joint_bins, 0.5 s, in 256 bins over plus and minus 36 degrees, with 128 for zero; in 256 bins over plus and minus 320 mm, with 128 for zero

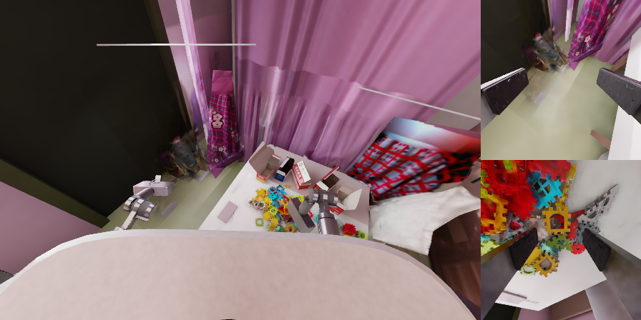R joints 111 -93 -79 -65 -4 93 64, 352 -307 78, -13 6 -99, -94 -31 10, 63. L joints -80 -89 104 -102 16 45 -19, 554 424 211, 75 0 -66, 0 -100 0, 94. Torso joints 228. Base. Camera 59 -3 1037, 63 0 -78, 2 -100 2

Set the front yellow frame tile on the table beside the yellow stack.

125 128 128 129 128 119 128 168 128 128 128 128 128 128 128 255 128 128 128 128
